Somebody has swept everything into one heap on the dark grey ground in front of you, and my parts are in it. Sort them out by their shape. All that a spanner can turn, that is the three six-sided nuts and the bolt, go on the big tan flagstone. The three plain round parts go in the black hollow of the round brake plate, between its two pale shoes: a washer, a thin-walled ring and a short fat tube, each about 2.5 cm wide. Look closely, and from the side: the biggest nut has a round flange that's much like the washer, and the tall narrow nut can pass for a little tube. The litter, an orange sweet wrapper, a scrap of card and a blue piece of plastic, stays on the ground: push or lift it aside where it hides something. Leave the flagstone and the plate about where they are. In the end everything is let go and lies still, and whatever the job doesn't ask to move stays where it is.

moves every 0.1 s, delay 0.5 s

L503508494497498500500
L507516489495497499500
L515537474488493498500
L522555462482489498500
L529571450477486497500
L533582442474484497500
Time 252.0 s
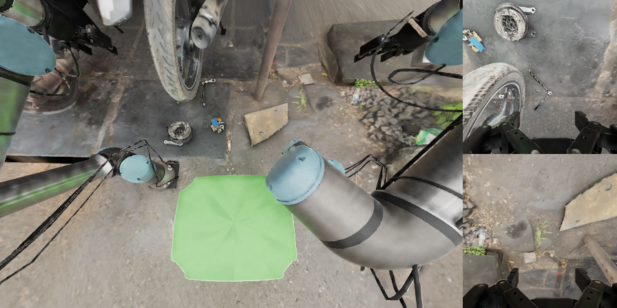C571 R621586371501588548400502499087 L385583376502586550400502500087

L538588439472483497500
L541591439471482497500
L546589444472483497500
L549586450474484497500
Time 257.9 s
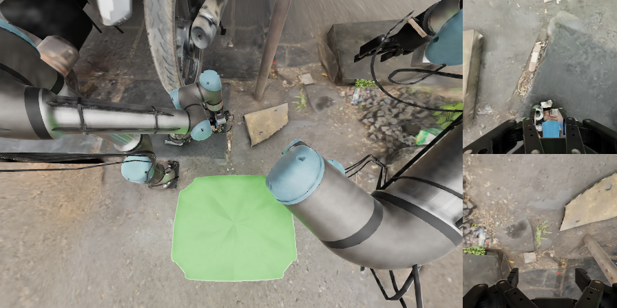C571 R621586371501588548400502499087 L480671352500600500407500465037

hold
hold
hold
hold
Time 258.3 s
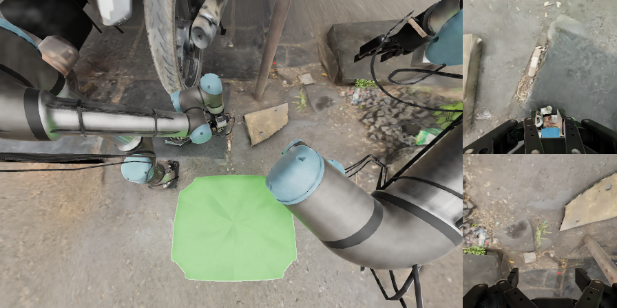C571 R621586371501588548400502499087 L480671350500600500407500464037

L500506500
L500512500
L500524500
L500536500
L500536500
L499532500
L499523500
L499515500
L500510500
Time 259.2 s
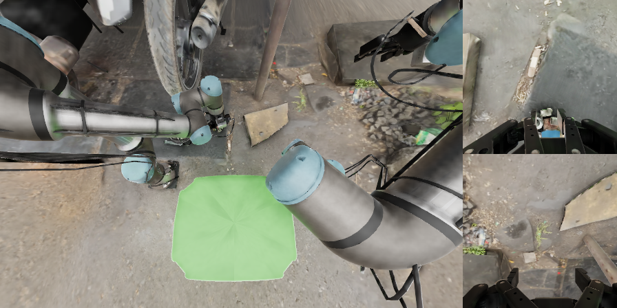C571 R621586371501588548400502499087 L481675350500600500407500464037

L500506501
L500504501500500500463
L500503501500499500463
L499502500500499500463
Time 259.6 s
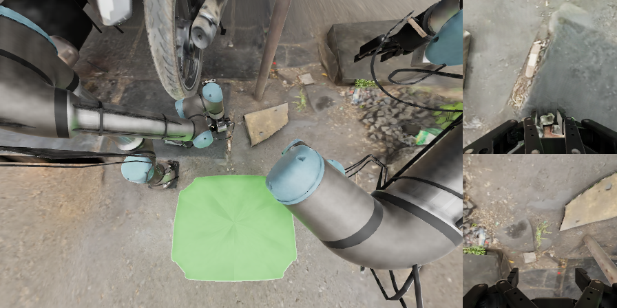C571 R621586371501588548400502499087 L480682350500600500407500464037

L499502500
L499502500500500501470
L499501500500500501480
L499495500500501501480
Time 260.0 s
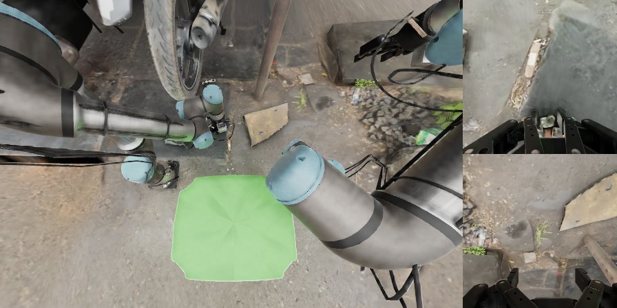C571 R621586371501588548400502499087 L481683350500600500407500464037

L499489500500501501480
L499476500
L501463500
L502460501
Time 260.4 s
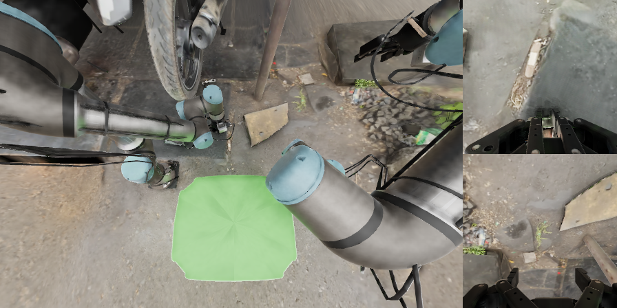C571 R621586371501588548400502499087 L481684350500600500407500464020

L502462500
L501472500
L501481500
L501489500
L501493500
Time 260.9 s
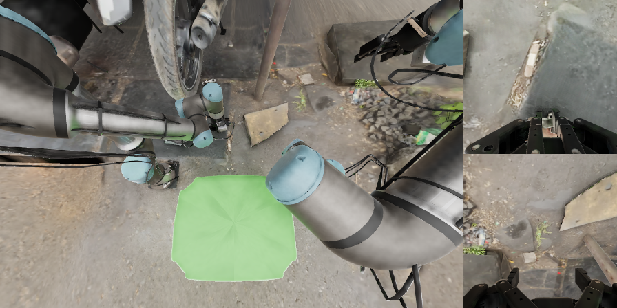C571 R621586371501588548400502499087 L480678350499600500407499464020

L502496500
L501497500
L501498500
hold
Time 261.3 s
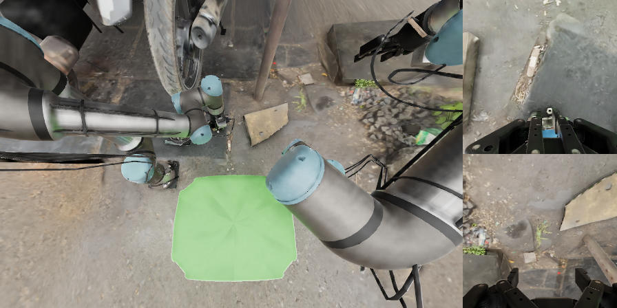C571 R621586371501588548400502499087 L480672350499600500407499464020

hold
hold
hold
hold
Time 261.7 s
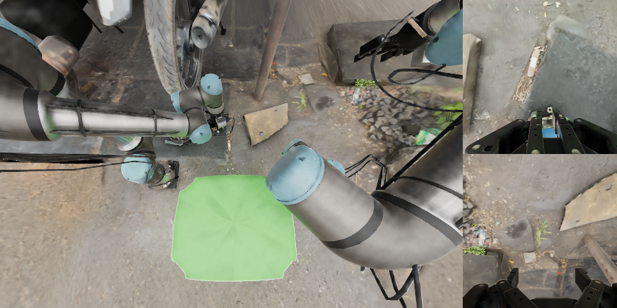C571 R621586371501588548400502499087 L480671350500600500407500464020

L509501502
L517501503
L540501508
L559500511
L579500515
L592500517
L601500518
L605500519
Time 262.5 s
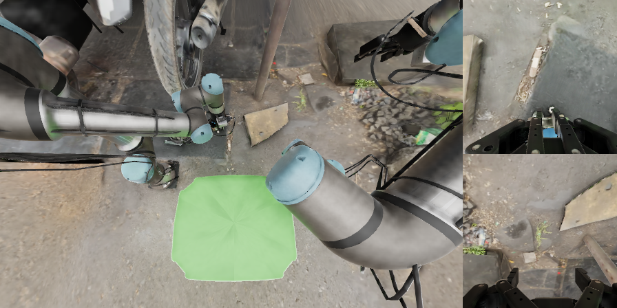C571 R621586371501588548400502499087 L483671351500600500406500465020

L607500519
L608500520
L607501519
L605502519
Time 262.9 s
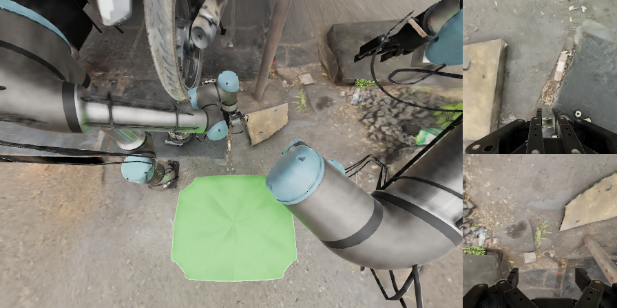C571 R621586371501588548400502499087 L502671355500600500406500465020

L589510516
L574517513
L550523509
L531527506
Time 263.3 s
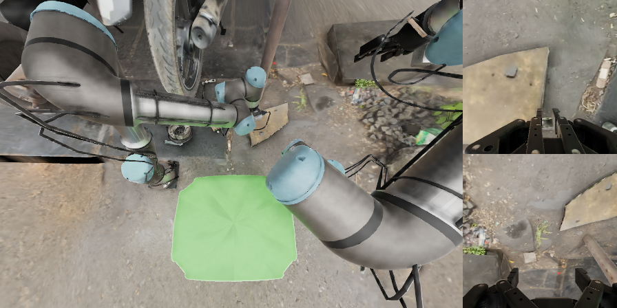C571 R621586371501588548400502499087 L528670359500600500406500465020

L516524503
L508520502
L504514501
L502509500
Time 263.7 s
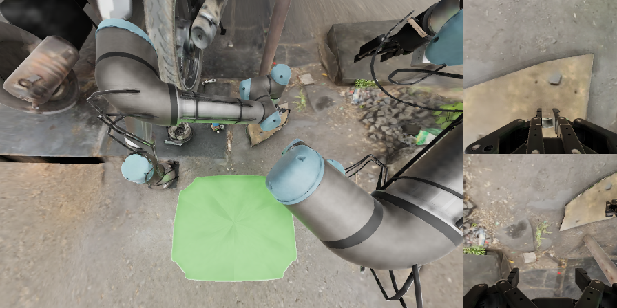C571 R621586371501588548400502499087 L549673363500600500406500465020

L501506500500499500514
L500504500500499500512
L500502500500500500512
L499501500500500500512
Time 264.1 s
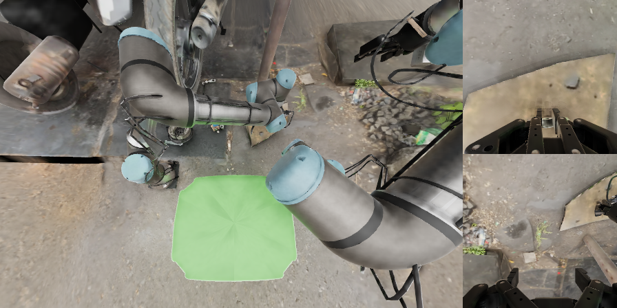C571 R621586371501588548400502499087 L553678364500600500406500465020

L499501500500500500512
hold
hold
hold
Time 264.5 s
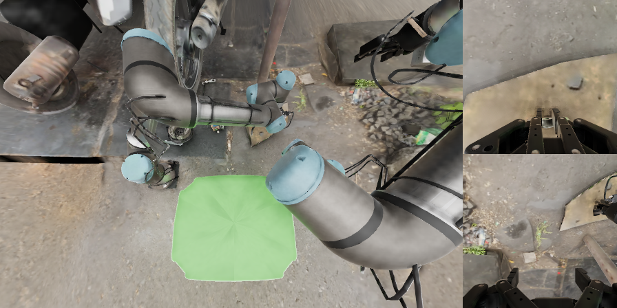C571 R621586371501588548400502499087 L553679364500600500407500464020

hold
hold
L500490500
L500481500
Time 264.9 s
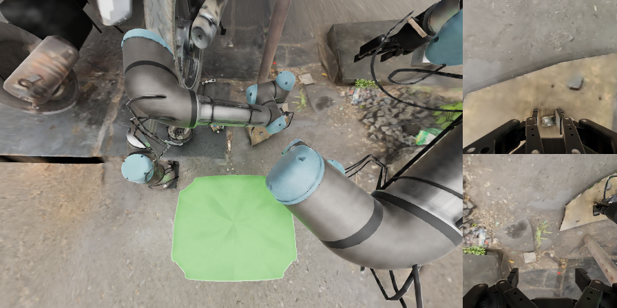C571 R621586371501588548400502499087 L553679364500600500407500464032

L493472498
L487464497
L467469494
L448476491
L427486487500501500490
L412492484500502500490
L401497482500503500490
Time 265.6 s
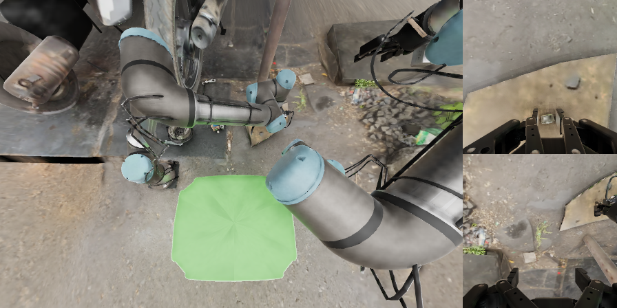C571 R621586371501588548400502499087 L552675364500600500407500464032

L395500481500504500490
L392502480500504500494
L391503480500504500500
L391503480500504500500
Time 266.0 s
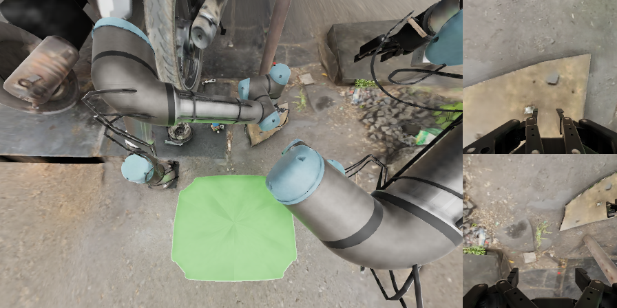C571 R621586371501588548400502499087 L539670361500600500406500465032

L391503480500504499500
L402503482
L413503484
L435503488
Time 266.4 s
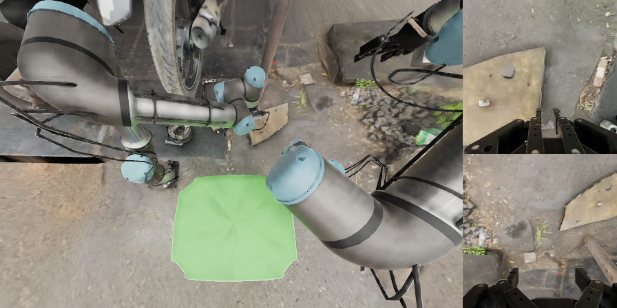C571 R621586371501588548400502499087 L514670357500600500405500468022

L454502491
L472501494
L484500497
L492500498
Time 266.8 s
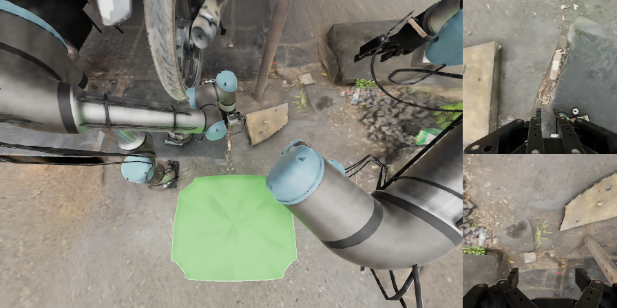C571 R621586371501588548400502499087 L489671352500600500404500470022

L496500499
hold
hold
hold
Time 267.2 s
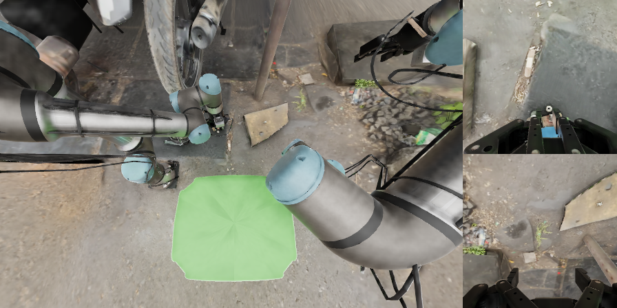C571 R621586371501588548400502499087 L478671350500600500404500471022

hold
hold
hold
L501506500
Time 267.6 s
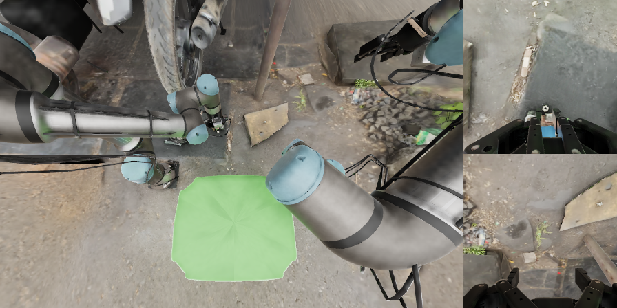C571 R621586371501588548400502499087 L477671350501600500404501471022

L500513500
L500527500
L499540500
L499542500
L499540500
L499529500
L500520500
L500512500
L500507500
